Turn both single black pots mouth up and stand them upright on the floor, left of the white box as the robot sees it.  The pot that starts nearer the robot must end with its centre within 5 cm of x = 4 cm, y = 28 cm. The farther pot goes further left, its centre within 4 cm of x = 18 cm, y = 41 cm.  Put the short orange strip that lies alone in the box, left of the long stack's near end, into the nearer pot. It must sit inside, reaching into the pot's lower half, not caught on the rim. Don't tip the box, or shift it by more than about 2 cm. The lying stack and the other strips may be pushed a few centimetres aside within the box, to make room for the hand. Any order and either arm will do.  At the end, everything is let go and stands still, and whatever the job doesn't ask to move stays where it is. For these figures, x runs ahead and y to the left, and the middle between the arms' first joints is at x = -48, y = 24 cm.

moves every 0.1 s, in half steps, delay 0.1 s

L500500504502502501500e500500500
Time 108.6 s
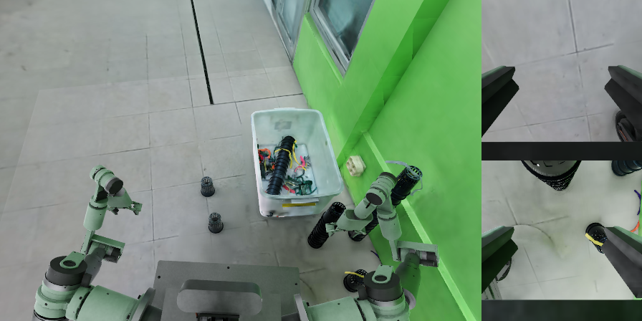C556 R607782351499600500600501496076e650755327 L381798380501600499600499499077e364773336

R496498503 L499498518505508503500e495496504
R496498503 L501498530510514508500e492492507
L504498546515520510500e489490508
L504496559517528514500e487486511
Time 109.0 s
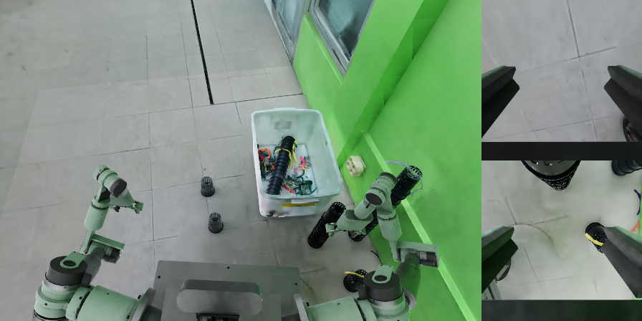C556 R607782351499600500600501496076e650755326 L382798386496600506599504489077e363771337

L502494570520534518500e484484512
L506492581524540522500e482482513
L509490587526546528500e481478514
L513490592525554534500e480476516
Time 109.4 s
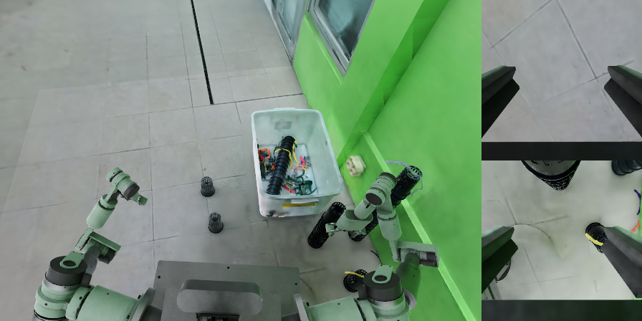C556 R607782351499600500600501496076e650755326 L384797402484595526589525461077e359768339

L518486595524558539500e480476516
L526484594522562542500e481476514
L536486593522568547500e481474514
L546486587522572551500e477474512
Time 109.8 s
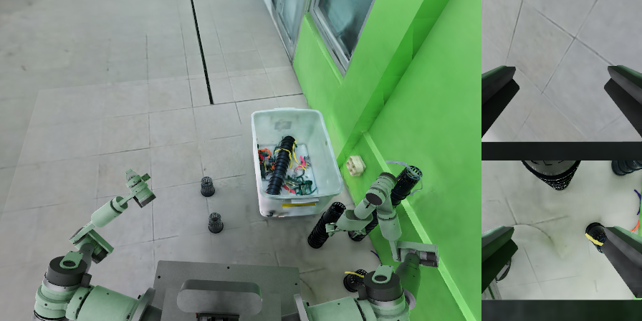C556 R607782351499600500600501496076e650755326 L390795422475582552549557434077e355763342

L556490577521574557500e480474512
L568498567518576558500e481476510
L575508551514578561500e481476510
L581518536514576562500e482478508
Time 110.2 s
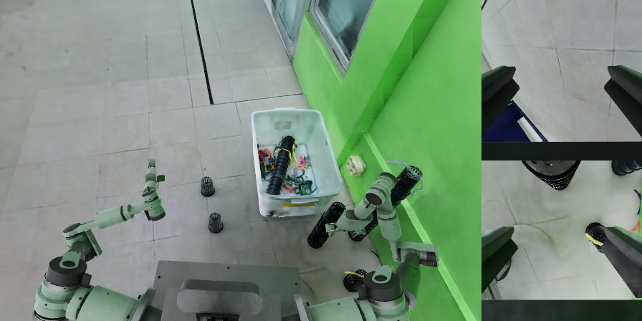C556 R607782351499600500600501496076e650755326 L405795436481563575477572434077e351758344

L585528520514574562500e484478509
L584542501509574562500e484480507
L577554485507572561500e484482505
L570564472507568557500e484484505
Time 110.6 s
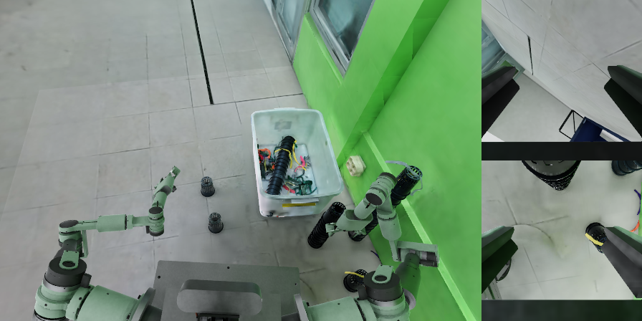C556 R607782351499600500600501496076e650755326 L423805436500551586418550471077e348754346

L561570460505562553500e486484504
L550570455503556548500e489488503
L538566452505550541500e489488503
L527560455503542536500e490490501
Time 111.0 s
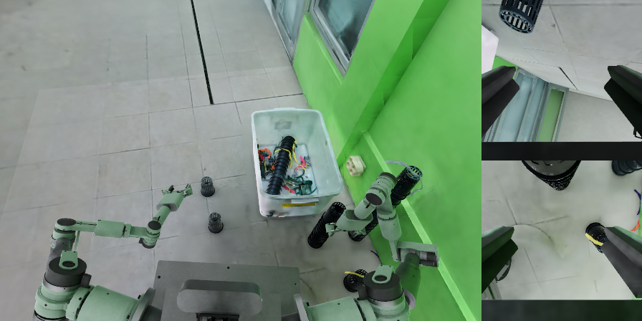C556 R607782351499600500600501496076e650755326 L434820426519552583402516512077e345752346

L520550461501534528500e490492501
L512536470501526519500e493492501
L504520484500514512500e493494501
L500504496500504504500e497498501
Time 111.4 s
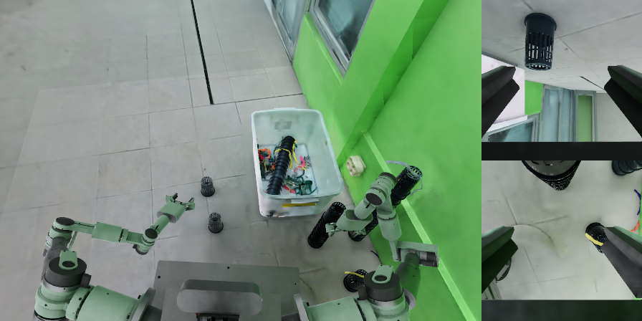C556 R607782351499600500600501496076e650755326 L437829418526555579405501531077e344751346

hold
L500498504
L500498504
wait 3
L500506500e502502501
L498524504502498501500e513506505
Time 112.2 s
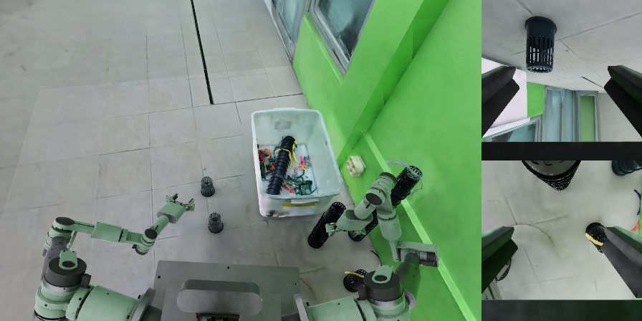C556 R607782351499600500600501496076e650755326 L437829419526555579405500531077e345751347

L497546505504496500500e529512509
L500560509504494500500e542516514
L499566513507496499500e555518517
L506564517512498500500e563518519
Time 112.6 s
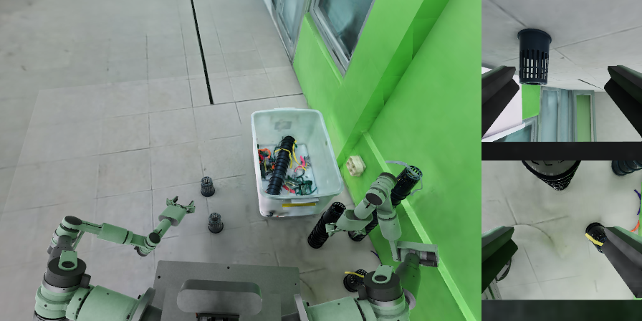C556 R607782351499600500600501496076e650755326 L436842421523552582404500527077e353754349

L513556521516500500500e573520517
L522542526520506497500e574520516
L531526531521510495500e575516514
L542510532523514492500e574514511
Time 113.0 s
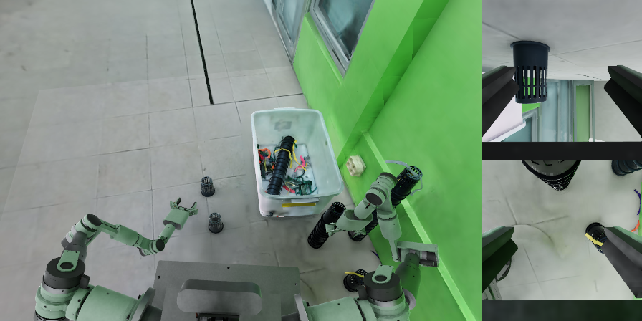C556 R607782351499600500600501496076e650755326 L439852426527540588404499529077e367757352

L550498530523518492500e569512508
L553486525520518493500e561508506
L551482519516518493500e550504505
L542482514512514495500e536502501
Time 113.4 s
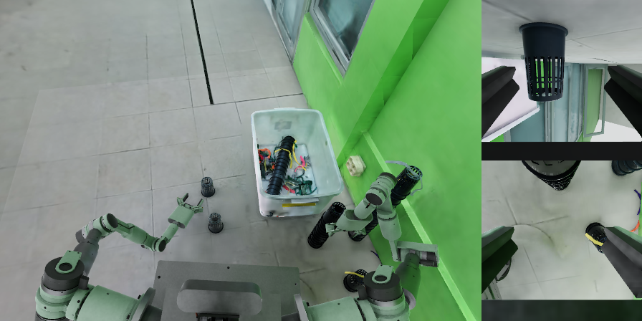C556 R607782351499600500600501496076e650755326 L450850432540525588409501541077e380759354

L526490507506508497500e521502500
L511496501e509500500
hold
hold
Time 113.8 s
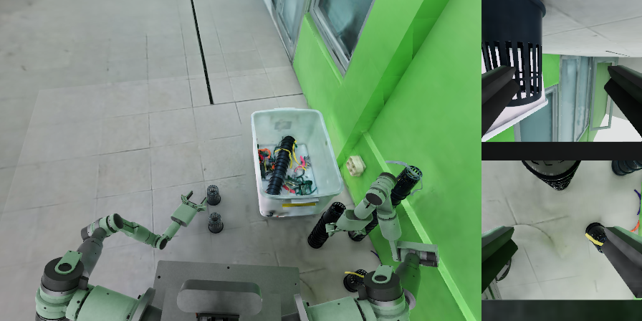C556 R607782351499600500600501496076e650755326 L453848433544521587410501544077e383760354

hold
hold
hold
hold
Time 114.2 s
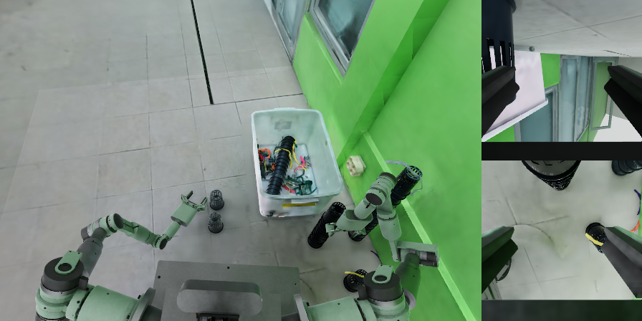C556 R607782351499600500600501496076e650755326 L453848433544521587410501544077e384760354

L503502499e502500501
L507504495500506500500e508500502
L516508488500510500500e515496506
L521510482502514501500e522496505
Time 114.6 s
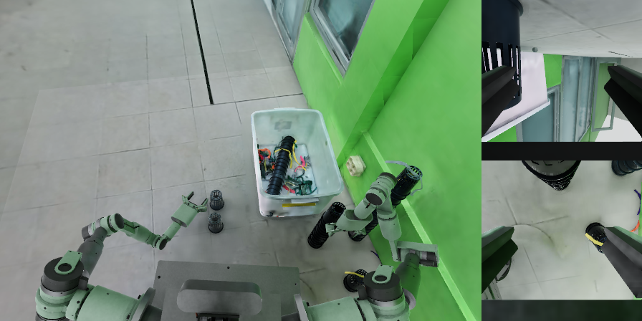C556 R607782351499600500600501496076e650755326 L454849432547522586412501548077e386759355

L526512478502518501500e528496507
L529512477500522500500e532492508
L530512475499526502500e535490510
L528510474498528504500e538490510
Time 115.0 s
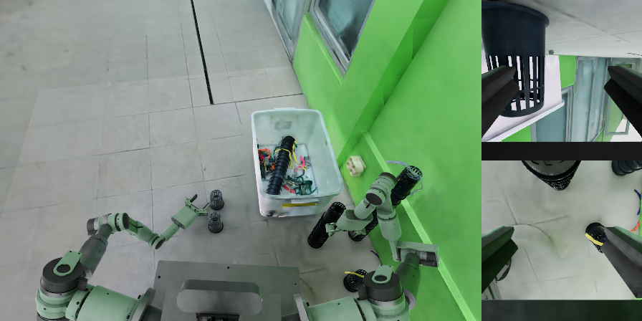C556 R607782351499600500600501496076e650755326 L460852427560522577421501561077e392758356

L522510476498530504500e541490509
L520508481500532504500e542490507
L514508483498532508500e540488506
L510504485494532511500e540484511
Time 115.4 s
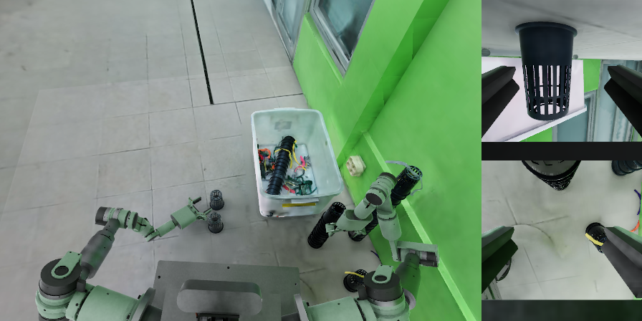C556 R607782351499600500600501496076e650755326 L464855422575526561437501577077e401756358

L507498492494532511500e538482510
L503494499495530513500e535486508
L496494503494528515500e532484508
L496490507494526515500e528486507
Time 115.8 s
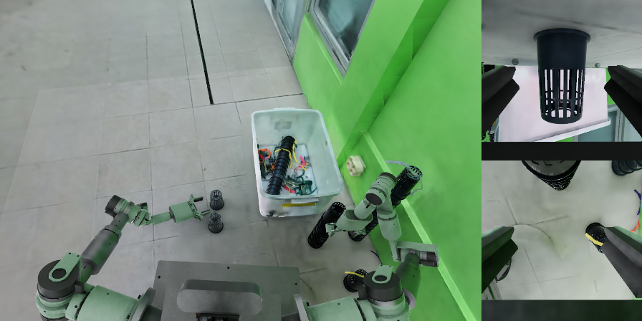C556 R607782351499600500600501496076e650755326 L464854421584536541455501590077e408753359

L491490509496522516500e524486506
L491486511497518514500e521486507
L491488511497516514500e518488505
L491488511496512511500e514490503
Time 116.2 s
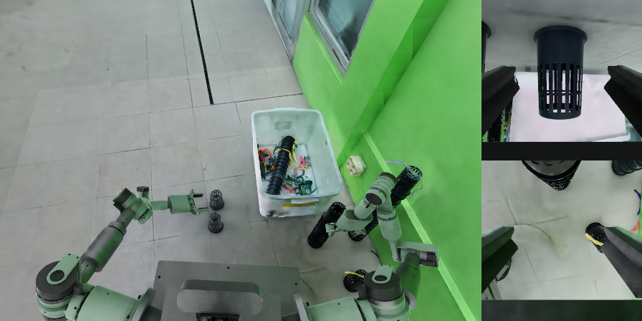C556 R607782351499600500600501496076e650755326 L461852423584547528469501595077e413750361

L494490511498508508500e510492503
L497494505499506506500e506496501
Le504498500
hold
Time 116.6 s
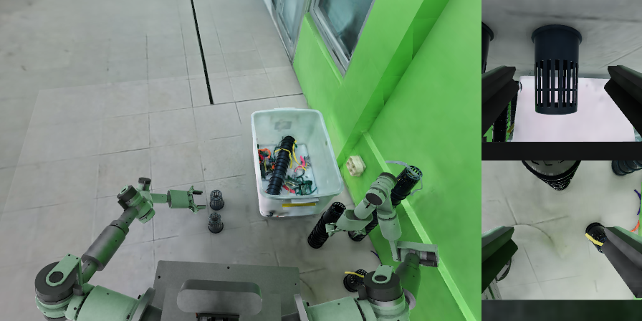C556 R607782351499600500600501496076e650755326 L460850425583551523473501596077e415749361

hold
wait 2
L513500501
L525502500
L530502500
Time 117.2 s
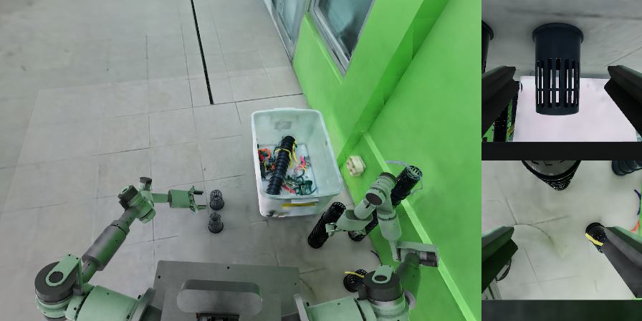C556 R607782351499600500600501496076e650755326 L463850425583551523473501596077e416749361

L527502501
L527502501
L524502502
L521500503
